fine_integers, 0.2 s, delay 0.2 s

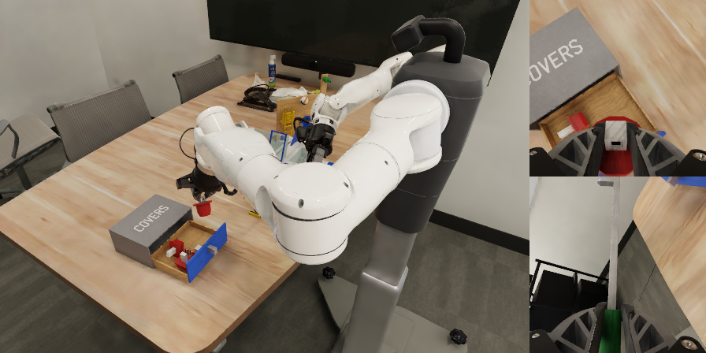R 227 49 203, -21 90 -39, 46 -26 -85, 14. L 438 289 191, 41 -17 -89, -52 -85 -8, 16. Camera -65 823 744, 42 -71 -56, -86 -51 0
22730,4894,20269,-18775,-6057,-1116,1386,43805,28941,19075,28898,-8446,7090,1577

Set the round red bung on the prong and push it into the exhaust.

22735,4894,20271,-18775,-6056,-1118,0,39320,24932,23514,29193,-10106,5098,0
